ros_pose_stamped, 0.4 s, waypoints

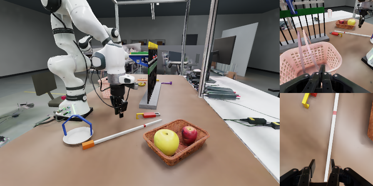R 353 -694 124, -1 1 -100, 75 -66 -1, 40. L -44 -97 267, 78 -37 -51, -43 -90 0, 0. Camera 556 -1301 454, -14 94 -32, 99 14 0
right_pose: {position: {x: 0.3533, y: -0.6942, z: 0.1242}, orientation: {x: -0.910, y: -0.414, z: 0.001, w: 0.005}}
right_gripper: {position: 0.0399}
left_pose: {position: {x: -0.0444, y: -0.0966, z: 0.2666}, orientation: {x: 0.846, y: -0.193, z: 0.485, w: 0.109}}
left_gripper: {position: 0.0000}

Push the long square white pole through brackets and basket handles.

right_pose: {position: {x: 0.3489, y: -0.7227, z: 0.0821}, orientation: {x: -0.939, y: -0.344, z: 0.008, w: -0.002}}
right_gripper: {position: 0.0400}
left_pose: {position: {x: -0.0443, y: -0.0963, z: 0.2667}, orientation: {x: 0.846, y: -0.193, z: 0.485, w: 0.110}}
